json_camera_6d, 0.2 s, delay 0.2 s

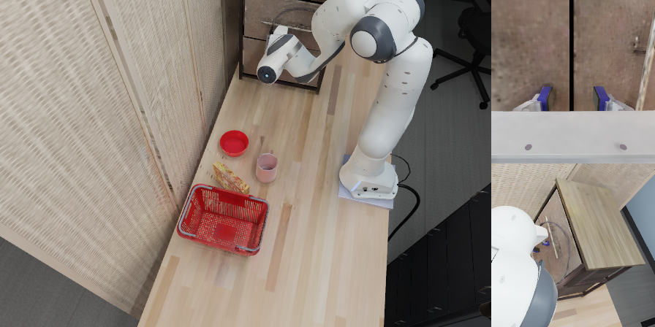R 148 -478 1434, 26 -59 77, -10 77 63, 50. Camera 1226, 0 -53 -85
{"arm": {"position": [0.148, -0.478, 1.434], "rotation": [0.959, 0.242, -0.145, -0.101, 0.774, 0.625], "gripper": 0.050}}

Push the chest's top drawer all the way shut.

{"arm": {"position": [0.149, -0.493, 1.441], "rotation": [0.962, 0.235, -0.141, -0.096, 0.771, 0.629], "gripper": 0.050}}
